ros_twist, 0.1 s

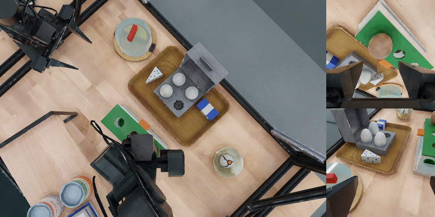R -78 -257 162, -32 82 -47, 93 36 0, 79. L -25 68 158, -19 -20 -96, 75 -67 -1, 59. Camera -113 39 732, -4 -5 -100, -73 69 0

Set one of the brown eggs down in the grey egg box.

right_twist: {linear: {x: 0.000, y: 0.000, z: 0.000}, angular: {x: 0.00, y: 0.00, z: 0.00}}
right_gripper: {position: 0.080}
left_twist: {linear: {x: 0.004, y: 0.005, z: -0.088}, angular: {x: -0.03, y: 0.02, z: 0.01}}
left_gripper: {position: 0.059}
